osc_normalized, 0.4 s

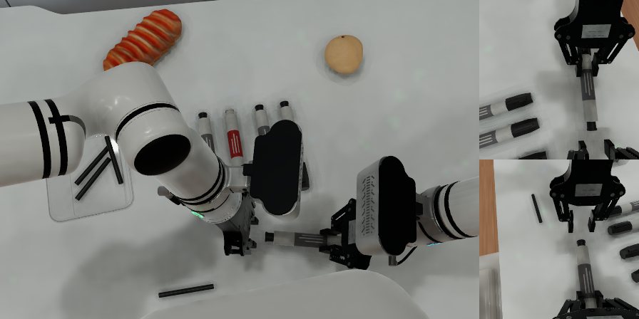R 250 -117 49, 10 49 -86, 98 -21 0, 18. L 273 -11 59, -6 -26 -96, -98 21 0, 28. Camera 97 22 774, 36 -4 -93, -11 -99 0

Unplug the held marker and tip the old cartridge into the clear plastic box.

[0.000, 0.000, 0.000, 0.000, 0.000, 0.000, 1.00, -0.019, -0.072, -0.043, -0.020, 0.007, 0.003, 0.13]
